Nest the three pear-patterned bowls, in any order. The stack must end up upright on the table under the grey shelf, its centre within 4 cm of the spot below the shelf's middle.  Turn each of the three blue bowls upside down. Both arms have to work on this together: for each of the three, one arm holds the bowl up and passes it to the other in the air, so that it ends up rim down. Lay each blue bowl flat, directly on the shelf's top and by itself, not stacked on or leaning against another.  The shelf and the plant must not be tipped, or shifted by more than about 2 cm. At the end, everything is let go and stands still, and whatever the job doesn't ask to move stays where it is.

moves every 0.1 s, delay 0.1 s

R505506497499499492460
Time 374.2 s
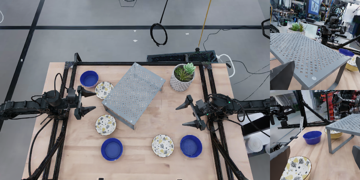C565 R547711315404505472474518595082 L444707334599500511511475404081

R510512494498498484460
R516518489497496475462
R519522487498496470482
R522523486499495468493
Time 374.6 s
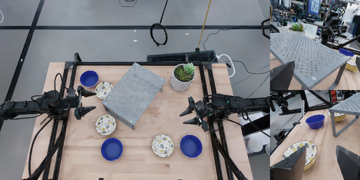C565 R552717312410528468475527593035 L444707334599500511511475404081

R522524487501495467500
R522524487503495467500
R522522487505494468500
R522522487507494469500
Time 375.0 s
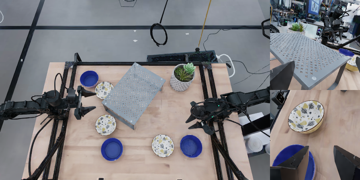C565 R560725307430562464482534592032 L444707334599500511511475404081

R522522487508493470500
R519518489508493476500
R515514492508495481500
R507507496505497491500
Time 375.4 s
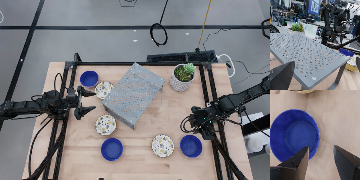C565 R569735303465588468487529595032 L444707334599500511511475404081

R502501499502499497500
hold
hold
hold
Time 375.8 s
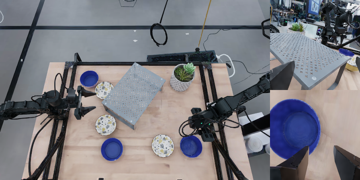C565 R572737302474592472487526596032 L444707334599500511511475404081

hold
R495507497
R490514494499500501500
R486524492
R486531490
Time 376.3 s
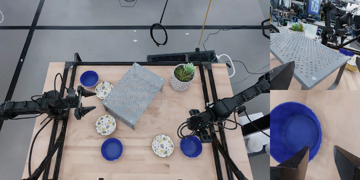C565 R569740300474592471486526596032 L444707334599500511511475404081

R489527492
R493520494
R497510497
R500504499
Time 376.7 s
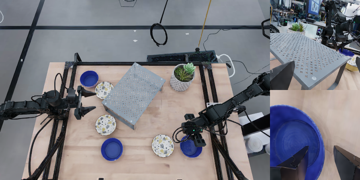C565 R565750297473592471486526595032 L444707334599500511511475404081

hold
hold
hold
R501501501500500500468
R500500501500500500468
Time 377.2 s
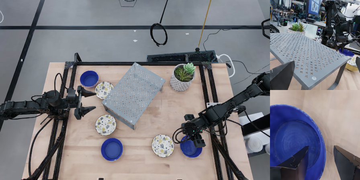C565 R566750297474592471486526596026 L444707334599500511511475404081

R500500500500500500481
hold
hold
hold
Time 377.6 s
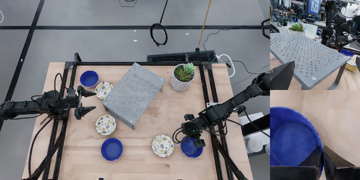C565 R566750297473592471486526596003 L444707334599500511511475404081

R500489500 L509496500502499500500
R500478500 L518491500503497500500
R494461507499502505498 L528483501505495500500
R489450514499504510498 L534479501506494500500
R476451528501508520498 L539475501507491499500
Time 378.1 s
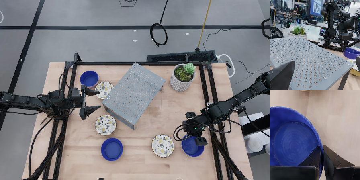C565 R565742298472591471487527596003 L450703334599501515515479403081

R468458538502511528498 L541474501507489500500
R463462543505512532498 L542475501507488501500
R463462543507512531498 L543478502507488502500
R464461543510511531498 L541479502507488502500
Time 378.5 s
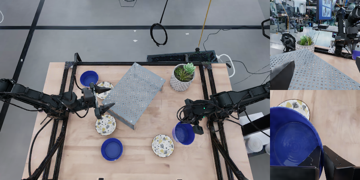C565 R550723313435573480492519598003 L469693335595500530530490405081

R464460544512511531498 L538480502506487503500
R465459543515511530498 L530484501505489503500
R465457544516512529498 L524488500504492502500
R466457544518512528498 L513494500502496501500
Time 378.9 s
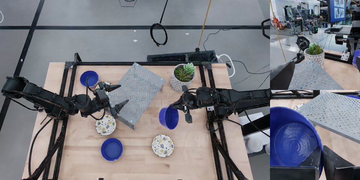C565 R535707330409540502503501600003 L483685336589500545545499411081

R466457544519513527498 L504498500
R467459543519513526498
R467459542519513525498
R472465537517512521498
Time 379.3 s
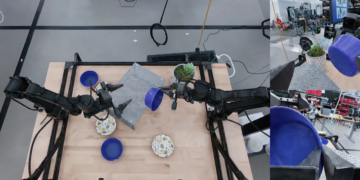C565 R520690348403501524523481595003 L485684336588500547547501412081

R477469530515511518498
R488483517508507510498
R496494505503502503498
hold
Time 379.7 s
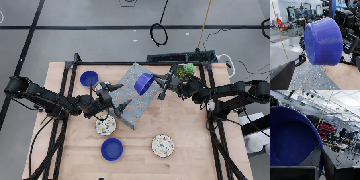C565 R512680358409477533539472588003 L485684336588500547547501412081

hold
R500498500
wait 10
L508503501
L516506503
